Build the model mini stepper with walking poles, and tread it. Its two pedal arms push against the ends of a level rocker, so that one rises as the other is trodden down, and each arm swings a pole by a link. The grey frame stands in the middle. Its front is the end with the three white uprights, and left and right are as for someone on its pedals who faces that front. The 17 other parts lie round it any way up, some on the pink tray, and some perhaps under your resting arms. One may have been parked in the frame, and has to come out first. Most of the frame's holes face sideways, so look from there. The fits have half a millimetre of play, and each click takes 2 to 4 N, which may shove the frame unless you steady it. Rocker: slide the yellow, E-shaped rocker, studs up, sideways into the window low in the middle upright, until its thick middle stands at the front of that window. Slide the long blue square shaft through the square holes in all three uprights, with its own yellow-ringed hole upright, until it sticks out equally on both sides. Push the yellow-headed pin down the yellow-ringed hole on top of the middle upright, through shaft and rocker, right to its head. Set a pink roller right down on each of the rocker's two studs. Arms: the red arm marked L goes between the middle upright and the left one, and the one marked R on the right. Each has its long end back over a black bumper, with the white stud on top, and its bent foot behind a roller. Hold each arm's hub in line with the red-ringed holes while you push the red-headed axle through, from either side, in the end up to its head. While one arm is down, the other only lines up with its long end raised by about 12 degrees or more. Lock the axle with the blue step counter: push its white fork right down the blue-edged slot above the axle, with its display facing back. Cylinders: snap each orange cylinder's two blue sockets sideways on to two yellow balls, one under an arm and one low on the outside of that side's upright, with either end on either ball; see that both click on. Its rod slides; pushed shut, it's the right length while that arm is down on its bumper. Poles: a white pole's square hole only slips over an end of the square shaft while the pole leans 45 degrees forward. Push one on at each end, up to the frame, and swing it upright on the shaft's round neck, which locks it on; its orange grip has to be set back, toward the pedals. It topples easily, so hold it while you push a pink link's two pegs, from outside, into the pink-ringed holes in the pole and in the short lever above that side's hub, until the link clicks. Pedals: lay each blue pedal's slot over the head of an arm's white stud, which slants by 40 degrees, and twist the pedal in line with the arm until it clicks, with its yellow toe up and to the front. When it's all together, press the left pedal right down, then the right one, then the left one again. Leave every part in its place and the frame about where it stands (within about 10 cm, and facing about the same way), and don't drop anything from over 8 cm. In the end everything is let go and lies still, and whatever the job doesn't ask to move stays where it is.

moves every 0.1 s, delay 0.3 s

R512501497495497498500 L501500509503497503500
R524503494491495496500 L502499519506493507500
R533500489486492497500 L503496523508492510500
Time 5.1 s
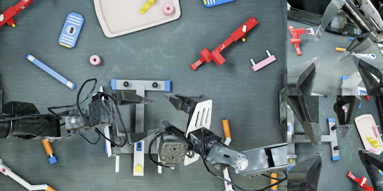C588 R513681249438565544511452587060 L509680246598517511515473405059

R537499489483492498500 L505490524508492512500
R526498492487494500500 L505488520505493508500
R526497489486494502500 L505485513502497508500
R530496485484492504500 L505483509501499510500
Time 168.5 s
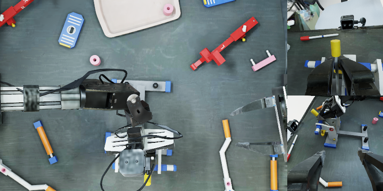C588 R551671238409538485483501599058 L506690210518554418402514488003

L497491500499501501500
L497488501497502501500
L497486500496503500500
L497483500496502499500
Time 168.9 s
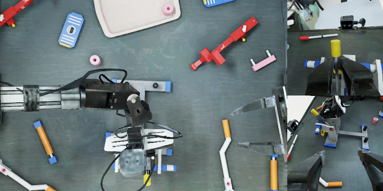C588 R551671238409538485483501599058 L506690210517554418402513488003

L500482502495501499500
L500480501494502499500
L499479501494502499500
L499480501494502499500
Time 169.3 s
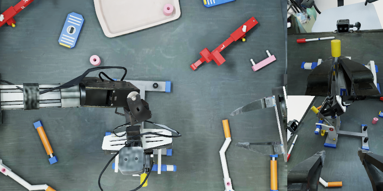C588 R551671238409538485483501599058 L504688210514551415401509490003

L498481499495502499500
L499480500495502499500
L498480499494502499500
L498480500494502499500
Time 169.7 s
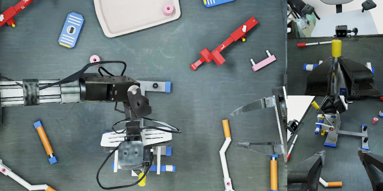C588 R551671238409538485483501599058 L503684211512546412401507491004

L498479500494502499500
L497480500494502499500
L497480500494502500500
L498480500495502500500
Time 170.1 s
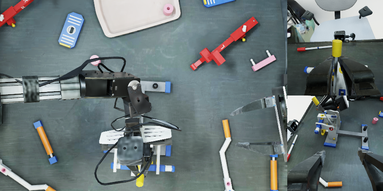C588 R551671238409538485483501599058 L502681211510540409400506492004

L498480500495502500500
L497481500494502500500
L497481500494502500500
L499484500496501499500
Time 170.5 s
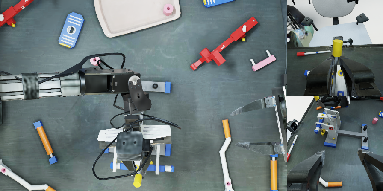C588 R551671238409538485483501599058 L501677211507535406400504494005

L500489500
L501492499
L501491500
L501492500
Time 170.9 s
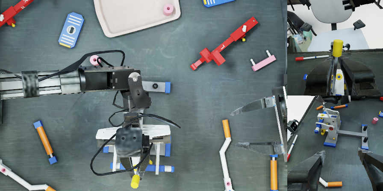C588 R551671238409538485483501599058 L500674211505529405400502495005

L501493500
L501492500
L501494501
L501495501
L502497501
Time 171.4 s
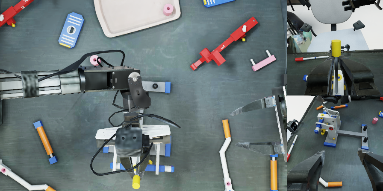C588 R551671238409538485483501599058 L500673211505529404400502495003

L502498501
hold
hold
hold
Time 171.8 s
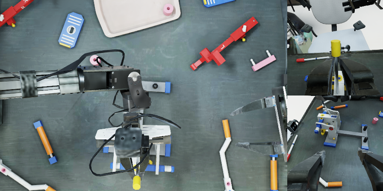C588 R551671238409538485483501599058 L500672211505529404400503495003

L500500501499500500500
L500499500497501500500
L500500499496501500500
L499501500496501501500
L499504499496501502500
L500507500496501502500
L500506500496501502500
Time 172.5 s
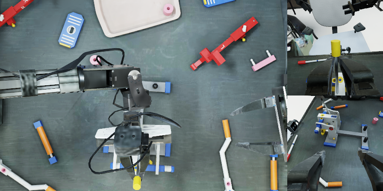C588 R551671238409538485483501599058 L500670211506526404400504495003

L500506499496501502500
L500506500496501502500
L500506500496501501500
L499507499496501502500
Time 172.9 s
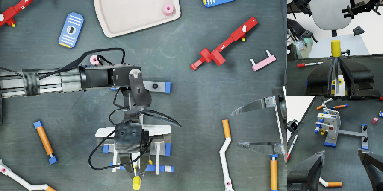C588 R551671238409538485483501599058 L500669211504522402400503496003

L500506500496501502500
L499505500496501502500
L499506500495501502500
L499506500495501502500
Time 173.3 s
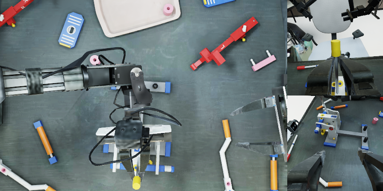C588 R551671238409538485483501599058 L500669211504517402400503497003

L499507500496501502500
L499506500496501502500
L499506500496501502500
L499507499496501502500
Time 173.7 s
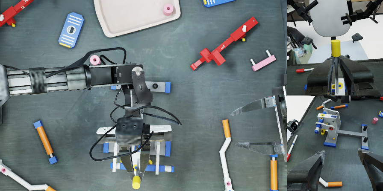C588 R551671238409538485483501599058 L500669211503513401400503498003

L499506499496501502500
L499506499496501502500
L499506500495501502500
L499506500495501502500
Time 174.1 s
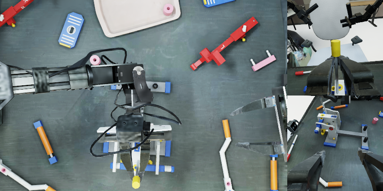C588 R551671238409538485483501599058 L500668211502508400400502498003

L499507500496501502500
L498507500496502502500
L499507500496502502500
L499505500496501502500
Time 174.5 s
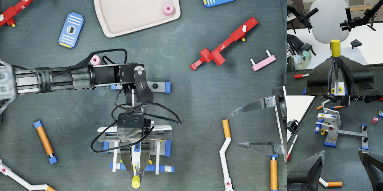C588 R551671238409538485483501599058 L500668211501503400400502499003

L499505500496501502500
L499505500496501502500
L499507499495501502500
L499506500495501502500
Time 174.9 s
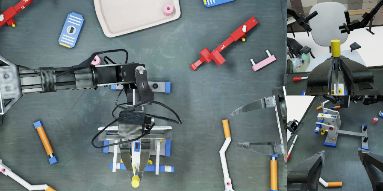C588 R551671238409538485483501599058 L499668211500499400400501500003

L499506500496501502500
L499506500496501502500
L499506500496501502500
L499507500496501502500
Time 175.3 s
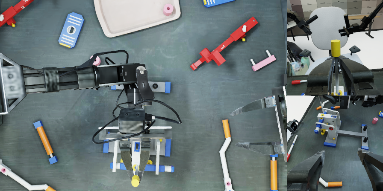C588 R551671238409538485483501599058 L499668211499494400400501501003

L499506499496501502500
L499505499496502502500
L499505499496502502500
L499505498497501501500
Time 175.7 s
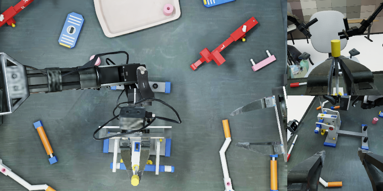C588 R551671238409538485483501599058 L499668211498489401400500502003

L499506498
L499507498
L498508498
L498506498
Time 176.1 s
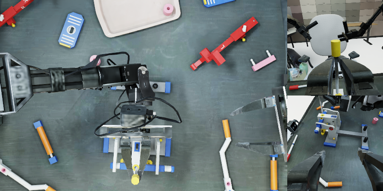C588 R551671238409538485483501599058 L499667211498486401400500502003

L498504498
L498503499
L498503499
L499502499
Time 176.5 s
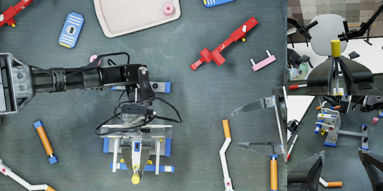C588 R551671238409538485483501599058 L499668211498485401400500502003

hold
hold
hold
hold
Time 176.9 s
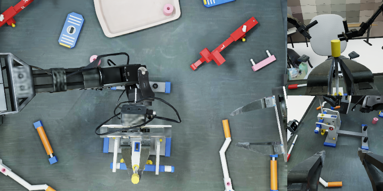C588 R551671238409538485483501599058 L499669211498485401400499502003

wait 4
L500502501
L500504501
L500506502499501500500
L500506501
L501507502
L501508502
L501510501
L501515501
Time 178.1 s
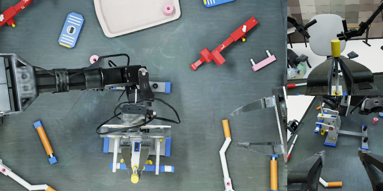C588 R551671238409538485483501599058 L499671211497484401400498503003

L502518501
L502518502
L502517502
L502517501
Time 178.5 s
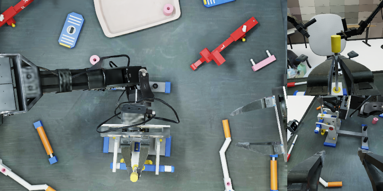C588 R551671238409538485483501599058 L498674211497483401400499504003

L502517501
L502518501
L502517501
L502516501
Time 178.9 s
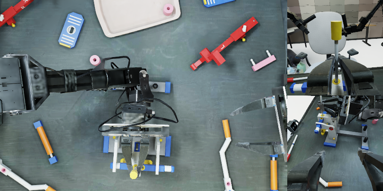C588 R551671238409538485483501599058 L499680211497483401400498504003

L502519501
L501524501
L501524501502500502500
L501527500502500504500
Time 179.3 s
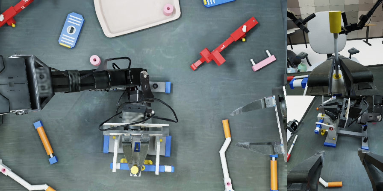C588 R551671238409538485483501599058 L499682211496482402400501504002

L502530501503499504500
L501533501503499504500
L501534500504499505500
L501537500504499505500
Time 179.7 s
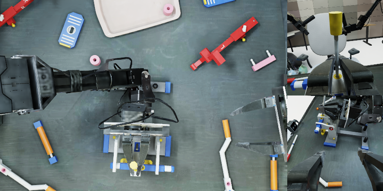C588 R551671238409538485483501599058 L499682211495481402400504505003

L501539501504499505500
L501543501504498505500
L501544500504498505500
L500544500504499505500
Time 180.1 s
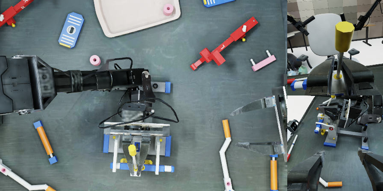C588 R551671238409538485483501599058 L499682211494480402400504505004

L501544500505499505500
L501543500505499505500
L501544499505498505500
L500544500505498506500
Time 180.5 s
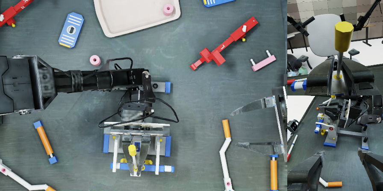C588 R551671238409538485483501599058 L499682211494479402400505505004

L501544500505498505500
L501544499505499505500
L501544500505498505500
L501544500505498505500
L501544500505498505500
L501544500505498505500
L501544500505498506500
L501544500505498505500
L500500500500500500500
hold
L500498500
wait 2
L500497501
L501494501502499500500
L500493500503500500500
L500493500504500499500
L500492501505500498500
L500492501506500498500
